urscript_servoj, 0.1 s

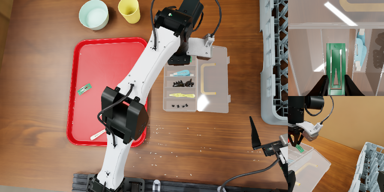R joints -2 2 2 0 -21 -13, 237 -194 206, 94 34 -2, 34 -92 22, 94. L joints -24 140 131 -79 -1 64, 436 42 89, 3 -2 -100, -100 -2 -3, 20. Camera 149 3 869, 19 19 -96, 5 -98 -18
servoj([-0.0386, 0.0389, 0.0317, 0.0056, -0.3707, -0.2341]) # right
rq_move(0) # right
servoj([-0.4231, 2.4467, 2.2911, -1.3721, -0.0091, 1.1187]) # left
rq_move(201) # left

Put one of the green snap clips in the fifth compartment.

servoj([-0.4243, 2.5074, 2.2985, -1.3692, -0.0134, 1.1174]) # left
rq_move(160) # left
